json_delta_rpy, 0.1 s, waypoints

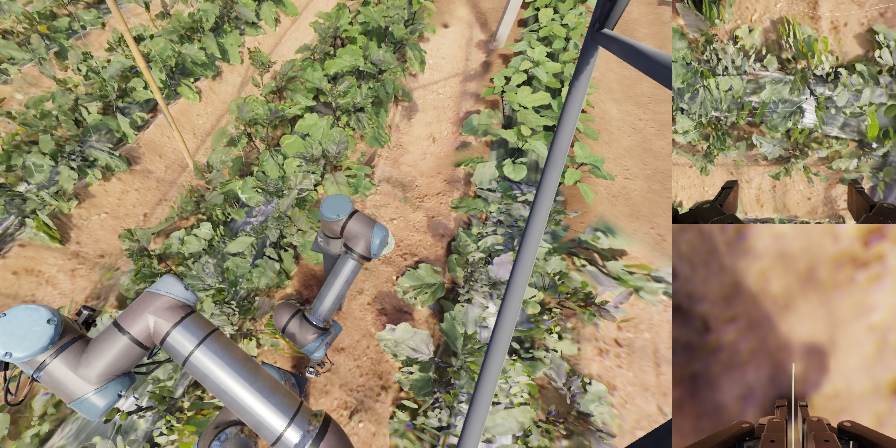R 8 44 92, 11 0 -99, -89 44 -10, 11. L 366 362 1214, 46 -1 -89, -1 100 -1, 88. Camera -215 348 1941, 17 -52 -83, -95 -32 0

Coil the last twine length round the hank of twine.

{"right": {"position": {"x": -0.3, "y": -2.7, "z": -1.2}, "rotation": {"roll": -0.2, "pitch": 0.1, "yaw": 0.0}}}
